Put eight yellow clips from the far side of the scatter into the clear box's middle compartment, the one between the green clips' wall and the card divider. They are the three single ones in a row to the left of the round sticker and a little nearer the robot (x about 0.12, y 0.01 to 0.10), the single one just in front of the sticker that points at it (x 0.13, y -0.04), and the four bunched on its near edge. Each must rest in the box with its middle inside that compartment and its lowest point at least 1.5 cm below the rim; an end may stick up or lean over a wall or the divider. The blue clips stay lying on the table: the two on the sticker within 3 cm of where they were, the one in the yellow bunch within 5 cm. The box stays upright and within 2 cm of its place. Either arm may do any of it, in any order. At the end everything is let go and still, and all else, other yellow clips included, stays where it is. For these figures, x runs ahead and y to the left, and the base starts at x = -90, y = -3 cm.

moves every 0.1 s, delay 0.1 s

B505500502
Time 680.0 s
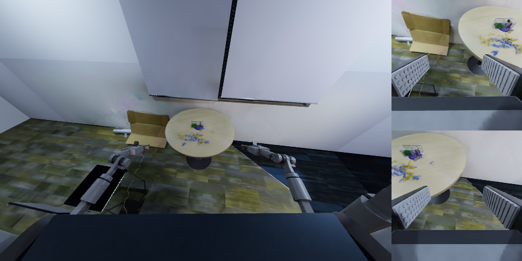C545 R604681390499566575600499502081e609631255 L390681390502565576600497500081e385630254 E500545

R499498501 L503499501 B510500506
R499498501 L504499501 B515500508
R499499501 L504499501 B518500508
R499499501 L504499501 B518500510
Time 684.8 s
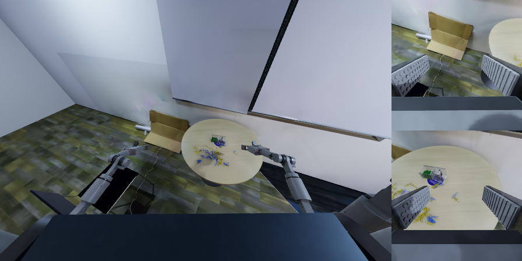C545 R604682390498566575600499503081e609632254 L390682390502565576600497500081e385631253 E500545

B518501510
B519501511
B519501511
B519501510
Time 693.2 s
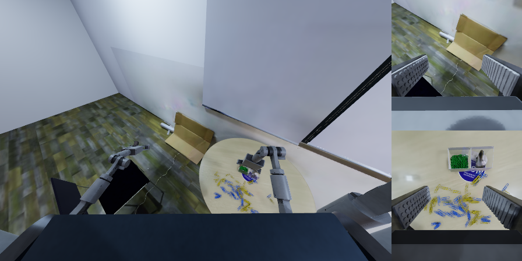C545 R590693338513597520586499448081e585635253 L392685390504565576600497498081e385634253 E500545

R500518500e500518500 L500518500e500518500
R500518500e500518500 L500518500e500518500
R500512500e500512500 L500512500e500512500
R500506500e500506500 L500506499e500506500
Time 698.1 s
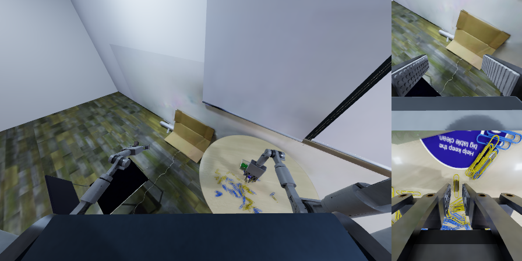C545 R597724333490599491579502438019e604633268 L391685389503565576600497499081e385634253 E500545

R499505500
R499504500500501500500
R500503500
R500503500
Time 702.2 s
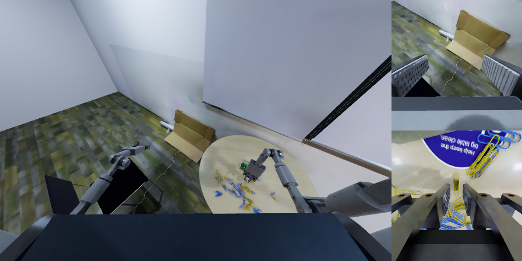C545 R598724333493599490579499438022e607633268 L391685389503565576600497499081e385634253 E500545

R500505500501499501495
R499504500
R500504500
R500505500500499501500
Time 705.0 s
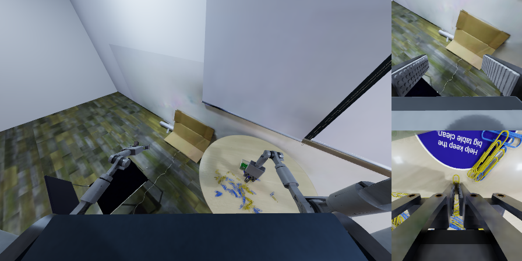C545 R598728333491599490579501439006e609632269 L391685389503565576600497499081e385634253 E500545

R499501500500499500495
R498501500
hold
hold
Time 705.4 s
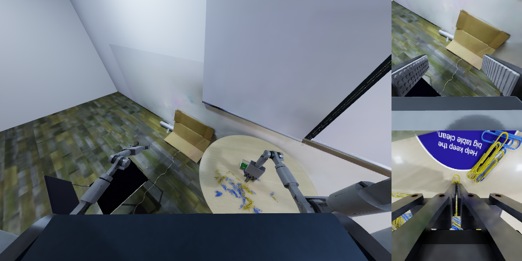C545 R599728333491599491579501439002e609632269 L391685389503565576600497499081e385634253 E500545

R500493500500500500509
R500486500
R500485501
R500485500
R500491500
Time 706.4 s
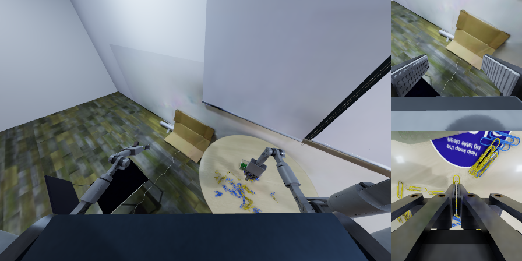C545 R598720333491599490580501440002e610632267 L391685389503565576600497499081e385634253 E500545

R511480512506498496500
R520473521511496493500
R529479529514494490500
R535487535517492488500
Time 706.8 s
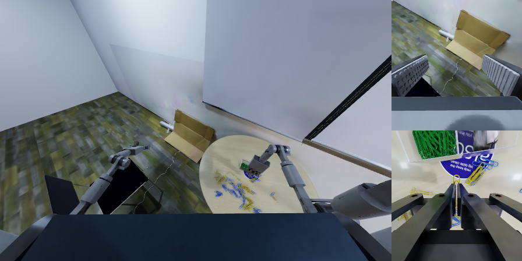C545 R605710342500600505583502444002e614632265 L391685389503565576600497499081e385634253 E500545

R532493532516493489500
R530498527513494489500
R518500515508496493500
R507500505503498498500
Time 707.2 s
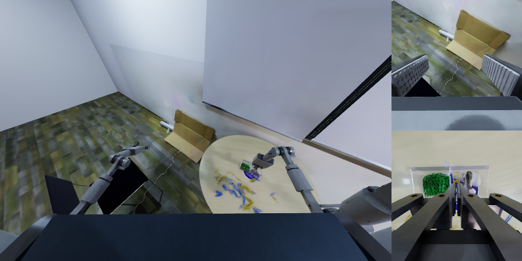C545 R617708353514596525587500451002e618632261 L391685389503565576600497499081e385634253 E500545

R503501502
hold
hold
hold
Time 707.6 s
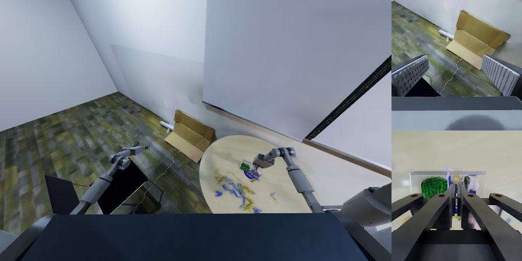C545 R618708353514596525588500452002e619632260 L391685389503565576600497499081e385634253 E500545

R499504499
R498508497
R498514498
R500518499
R499520499
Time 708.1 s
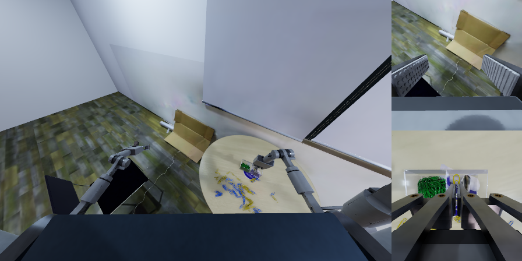C545 R618713353514596526588500452002e618632259 L391685389503565576600497499081e385634253 E500545

R499519500
R499515500
R500511499
R500505499
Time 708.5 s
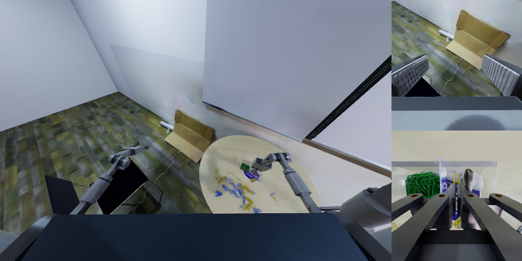C545 R619720352514596525588500452002e617632259 L391685389503565576600497499081e385634253 E500545

hold
hold
hold
R499501501500500500514
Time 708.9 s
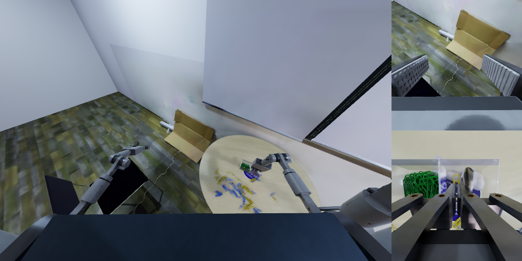C545 R619720352514596525588499452002e617632259 L391685389503565576600497499081e385634253 E500545

R499501501500500500508
R500501500500500500506
hold
hold
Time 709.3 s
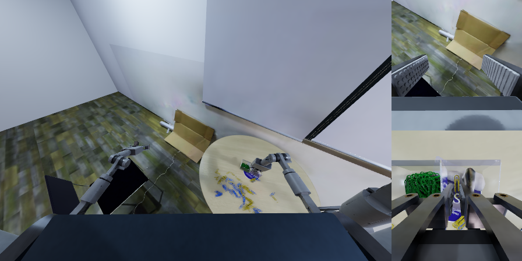C545 R618720352514596525588500452010e617632259 L391685389503565576600497499081e385634253 E500545

hold
R500493500
R500485500
R500478501
R500474501
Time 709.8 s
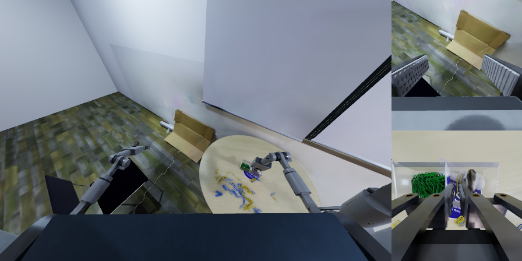C545 R617716353514596526588500453010e617632259 L391685389503565576600497499081e385634253 E500545

R496482499498494499500
R490492497496488499500
R483498493493479498514
R476500490491471498514
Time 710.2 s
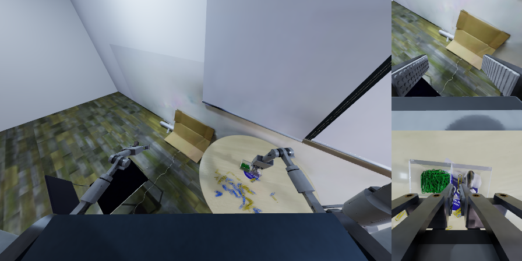C545 R613709350511597521595496470013e622630262 L391685389503565576600497499081e385634253 E500545

R471500488489465497511
R470501486488461497500
R467501485488459497500
R467501484488459497500
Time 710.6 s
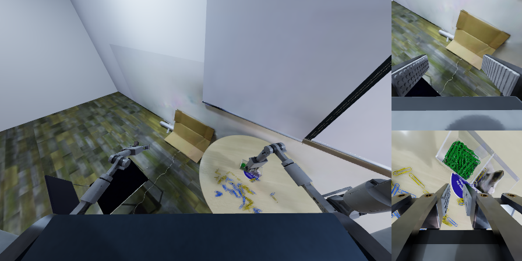C545 R599710344506599508595492529022e626627272 L391685389503565576600497499081e385634253 E500545

R469501486488463497500
R471501486489466497500
R477509489492474498500
R483518492494480498500
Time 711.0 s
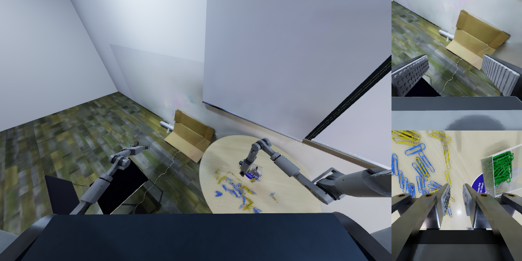C545 R587711338509599495569497573022e624623283 L391685389503565576600497499081e385634253 E500545

R490524497497489499500
R496529499499497500500
R499522499
R499515498
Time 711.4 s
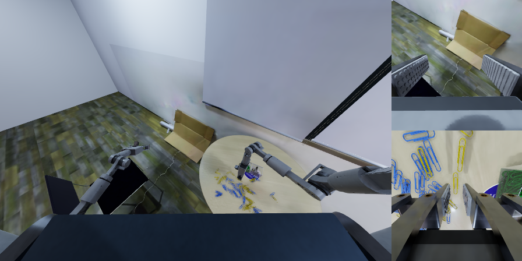C545 R585722336511599493561499579022e620624285 L391685389503565576600497499081e385634253 E500545

R499507499
R500502499
hold
hold
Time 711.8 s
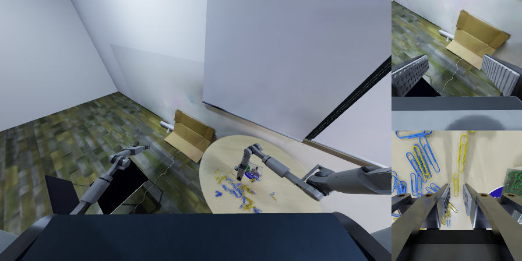C545 R585724336511599493561499579022e619624285 L391685389503565576600497499081e385634253 E500545

hold
R500503500500499500495
R500505500500499500495
R500505500500500499495
R500503500
R499503500
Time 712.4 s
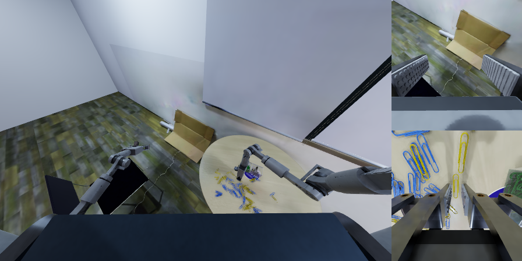C545 R585725336512599493560498580017e618624285 L391685389503565576600497499081e385634253 E500545

R500504500501499500500
R500505499
R501504499
R500503500
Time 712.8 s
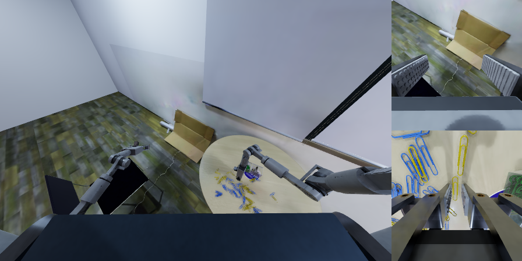C545 R585726337512599495560497580017e618624285 L391685389503565576600497499081e385634253 E500545

R500503500
R500502500
R500502500
R500503500
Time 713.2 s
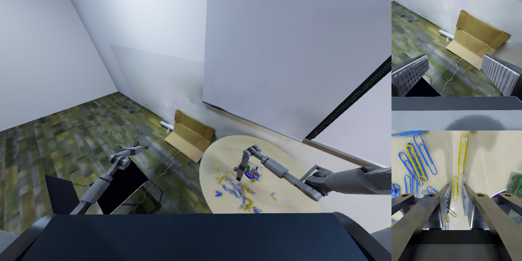C545 R585727337512599494560497580017e617625285 L391685389503565576600497499081e385634253 E500545

R500503500
R499503500
R500500500
R500500500
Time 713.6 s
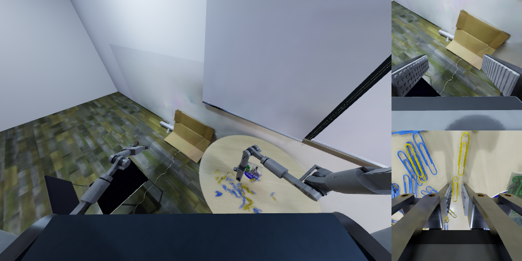C545 R585727337512599494559497580017e617625285 L391685389503565576600497499081e385634253 E500545

R500500500
R500499500
hold
R500502499
R500503500
R500502500500499500495
R500501500500500500495
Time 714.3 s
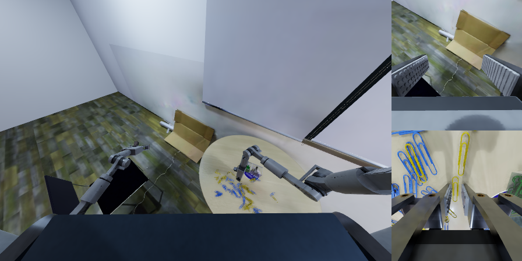C545 R585727337512599494559498581016e617625285 L391685389503565576600497499081e385634253 E500545

R500501500500500500495
R500501500500500500495
R501501500500501500495
R500501501500501500495
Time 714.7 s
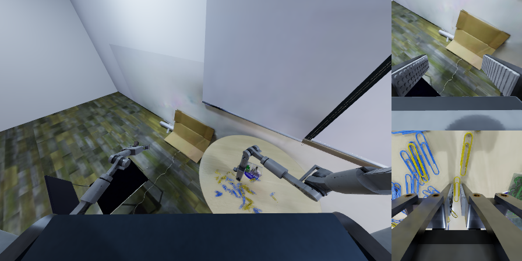C545 R584727336511599494558499581007e617625285 L391685389503565576600497499081e385634253 E500545

R500501501500501500495
R500501499500500500495
hold
hold
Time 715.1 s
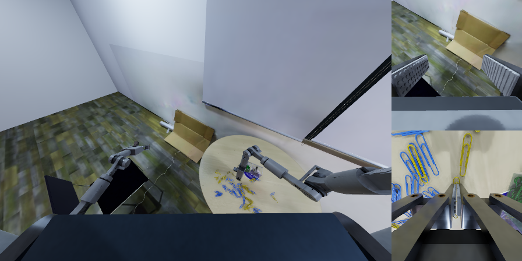C545 R584727336511599494559498581002e617625284 L391685389503565576600497499081e385634253 E500545

hold
R500494501500500500509
R499486501
R500484501
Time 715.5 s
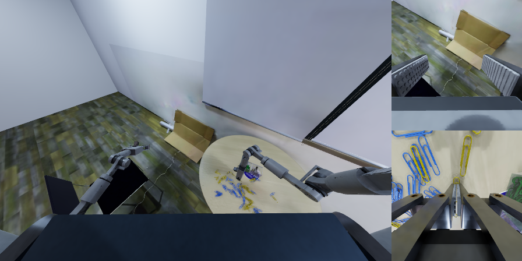C545 R584725336511599495559498581002e618625284 L391685389503565576600497499081e385634253 E500545

R500484500
R501491500
hold
hold
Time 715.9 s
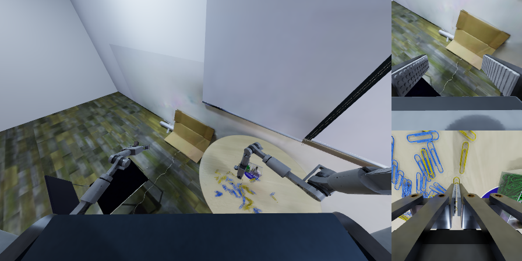C545 R584720336511599495559498581002e620624285 L391685389503565576600497499081e385634253 E500545

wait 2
R500493501
R500486501500501500500
R506479505503509500500
R512473509505515501500
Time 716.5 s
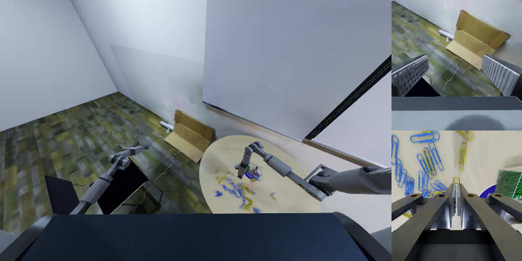C545 R585715337511599496564496577002e622624283 L391685389503565576600497499081e385634253 E500545

R520480513508523502500
R526487516510531503500
R530495516511536503500
R534500517512539503500
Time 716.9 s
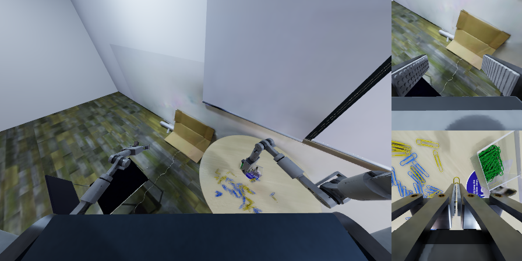C545 R596708344508600506591491541002e627625276 L391685389503565576600497499081e385634253 E500545

R534500517512540504500
R534500516512541504500
R530500513511537503500
R527500512510533503500
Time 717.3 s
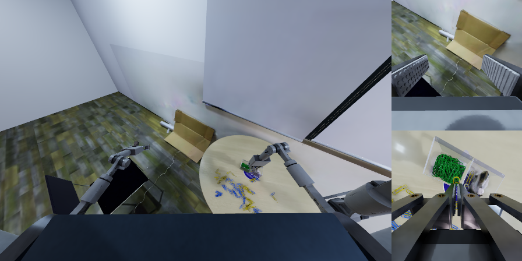C545 R611707351511598519598493480002e625629266 L391685389503565576600497499081e385634253 E500545

R520504509508525503500
R514507506505517502500
R507513503503509501500
R500519500e489504497
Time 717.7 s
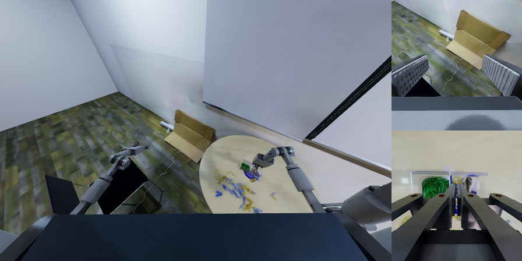C545 R618710355514596526588500453002e619632261 L391685389503565576600497499081e385634253 E500545

R500521498
R499521499
R499517499
R500513499
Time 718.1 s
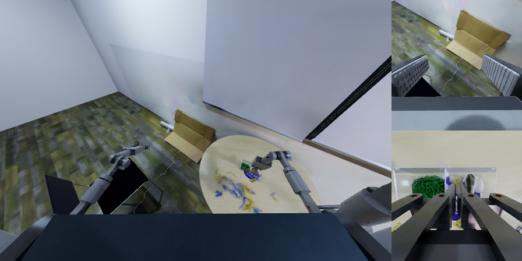C545 R618719353514596525588499452002e617632260 L391685389503565576600497499081e385634253 E500545

R500507500
R500502500
hold
hold
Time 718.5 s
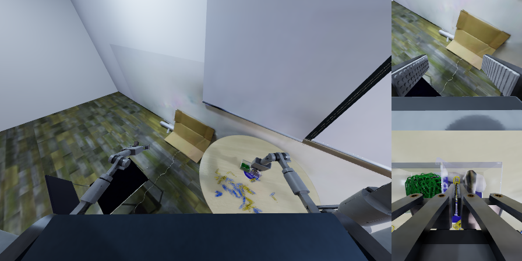C545 R619720353514596525588499452002e616632260 L391685389503565576600497499081e385634253 E500545

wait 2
R500501500500500500514
R500501500500500500508
R499500500500500500505
hold
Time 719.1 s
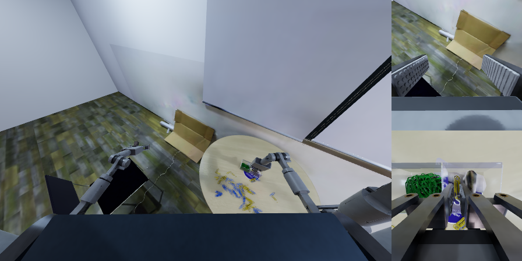C545 R619720353514596525588499452010e616632260 L391685389503565576600497499081e385634253 E500545

hold
hold
R500493500
R500485500
R501478500
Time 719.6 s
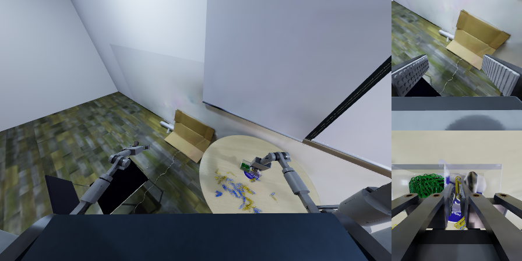C545 R617717354514596525588500453010e616632260 L391685389503565576600497499081e385634253 E500545

R500474500
R494482500498494499500
R487492500496488499500
R476498496492479499514
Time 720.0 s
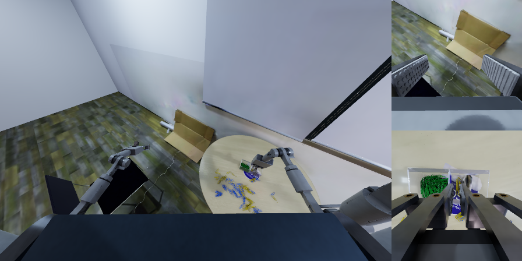C545 R616710353513596524591498458010e618632262 L391685389503565576600497499081e385634253 E500545

R467500496490470498514
R460501495489465498511
R457500494487462497500
R456500494487461497500
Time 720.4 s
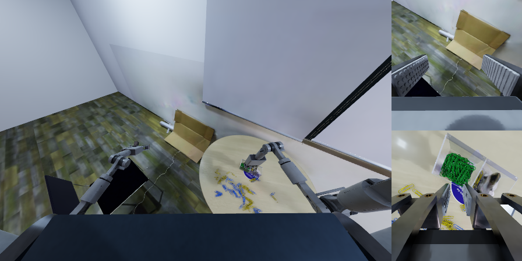C545 R597710350507599510599492513022e620628274 L391685389503565576600497499081e385634253 E500545

R454500494487461498500
R459502494488465498500
R463504494490469498500
R473515495493478499500
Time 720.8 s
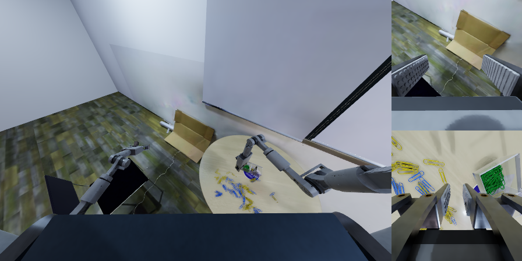C545 R581711347509599495577496563022e615623289 L391685389503565576600497499081e385634253 E500545

R483523498496487500500
R491526498498494500500
R497527499
R499517499
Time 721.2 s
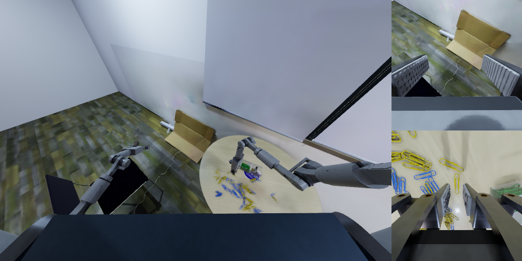C545 R576722346510599492569499572022e608622293 L391685389503565576600497499081e385634253 E500545

R500507499
R500502500
hold
hold
